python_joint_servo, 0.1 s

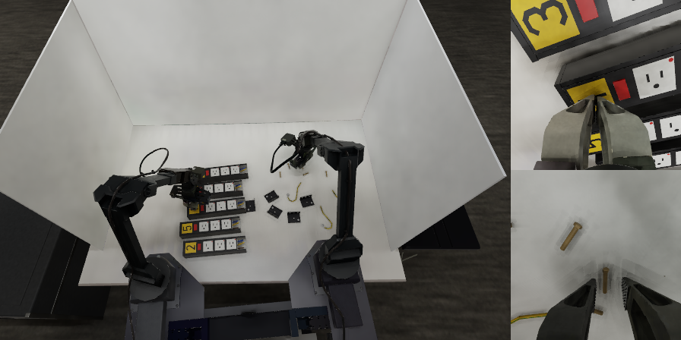R joints 1 39 5 -2 45 -41, 445 -278 21, -1 0 -100, 69 -73 0, 21. L joints -20 19 36 0 44 -2, 275 189 57, -15 5 -99, -33 -94 0, 0. Camera -155 -35 1071, 49 -3 -87, -10 -99 -2
right.servo_j([0.015, 0.679, 0.095, -0.033, 0.789, -0.707])
right.gripper.move(0.021)
left.servo_j([-0.346, 0.325, 0.626, -0.003, 0.772, -0.028])
left.gripper.move(0.000)

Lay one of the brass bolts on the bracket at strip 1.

right.servo_j([0.015, 0.703, 0.100, -0.035, 0.768, -0.712])
right.gripper.move(0.022)
left.servo_j([-0.344, 0.336, 0.631, -0.004, 0.758, -0.026])
